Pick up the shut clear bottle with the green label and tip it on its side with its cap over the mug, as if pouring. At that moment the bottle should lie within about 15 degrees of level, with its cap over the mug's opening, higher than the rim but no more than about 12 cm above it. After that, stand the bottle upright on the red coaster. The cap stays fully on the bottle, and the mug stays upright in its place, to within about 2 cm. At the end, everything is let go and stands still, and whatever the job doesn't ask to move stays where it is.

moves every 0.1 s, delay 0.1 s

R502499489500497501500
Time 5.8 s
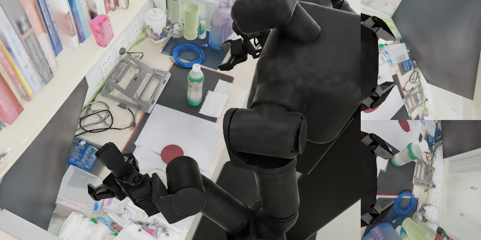C556 R533739483418556511515502599107e643681427 L442706346436556553565501576107e550703308

R504499478500494503500
R505501468500490505500e518479512
R505503465500488505500e519478522
R506505472500489503500
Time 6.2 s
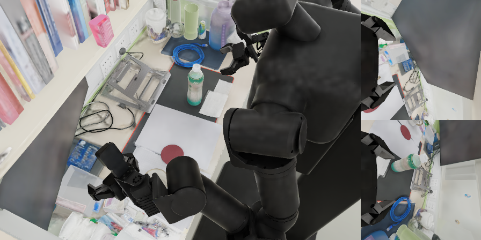C556 R533738475414551503504501600107e646677428 L442706346436556553565501576107e550703308

R500505477499490503500
R496505480500490504500e501498519
R494504483500492504500e501499521
R496504486500493502500
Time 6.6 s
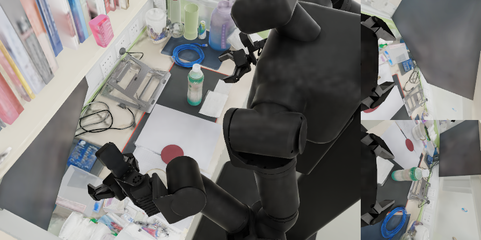C556 R533739466412546491490501600107e648674434 L442706346436556553565501576107e550703308

R494503490500495502500
R493503494500497502500
R493503496500498501500
R494503497500498501500
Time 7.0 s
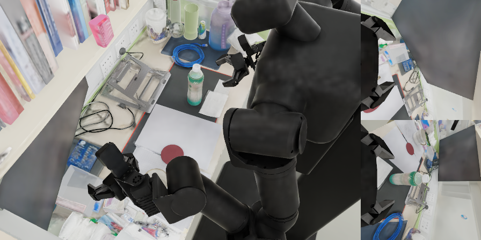C556 R530741462411544486484501599107e647675438 L442706346436556553565501576107e550703308

R495503497500497501500
R495503497e497503509
R494502497500498501500
R496501498
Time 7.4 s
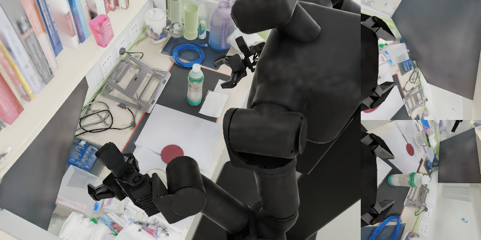C556 R528742461411543483482500598107e646677440 L442706346436556553565501576107e550703308

R498500499
hold
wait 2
R487505497
R475511495
